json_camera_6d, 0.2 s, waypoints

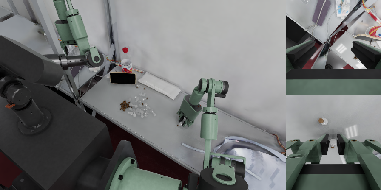R 214 143 1076, -7 55 83, 57 71 -42, 18. L -365 -225 1100, 0 63 78, 99 -10 9, 75. Camera 953, 0 -63 -78
{"right": {"position": [0.214, 0.143, 1.076], "rotation": [0.821, -0.444, 0.358, 0.566, 0.709, -0.420], "gripper": 0.018}, "left": {"position": [-0.365, -0.225, 1.100], "rotation": [-0.134, -0.769, 0.625, 0.991, -0.102, 0.086], "gripper": 0.075}}

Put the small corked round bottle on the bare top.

{"right": {"position": [0.214, 0.140, 1.074], "rotation": [0.821, -0.447, 0.356, 0.567, 0.710, -0.417], "gripper": 0.031}, "left": {"position": [-0.365, -0.225, 1.100], "rotation": [-0.134, -0.770, 0.624, 0.991, -0.103, 0.086], "gripper": 0.075}}
